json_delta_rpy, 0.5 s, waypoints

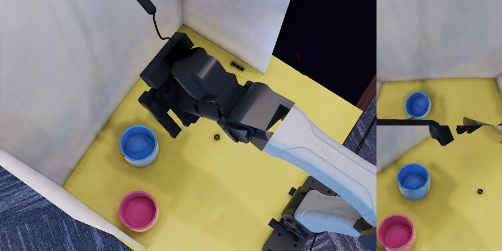R 332 -2 225, 74 0 -67, -2 -100 -2, 74. Camera 140 217 1045, 17 -23 -96, -82 -58 0

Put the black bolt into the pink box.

{"arm": {"position": {"x": -11.7, "y": -51.8, "z": -18.8}, "rotation": {"roll": -3.8, "pitch": 4.6, "yaw": -1.6}, "grip": 0.70}}
